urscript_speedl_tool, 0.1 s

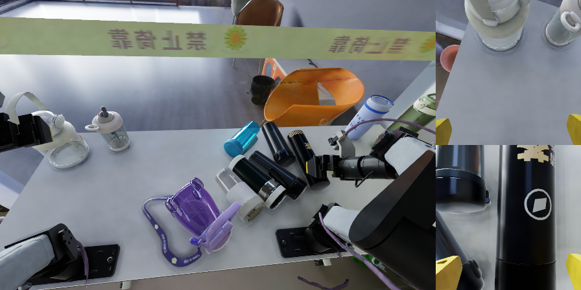R 352 464 314, -25 83 50, 97 22 12, 85. L -408 306 241, -21 87 44, 90 0 44, 93. Camera 542, 4 76 65, 100 -5 0

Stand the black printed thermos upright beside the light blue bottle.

speedl(in_tool([-0.005, -0.001, 0.076, 0.00, 0.00, 0.00]), a=5) # right
rq_move(26) # right
speedl(in_tool([0.000, 0.000, 0.000, 0.00, 0.00, 0.00]), a=5) # left
rq_move(2) # left
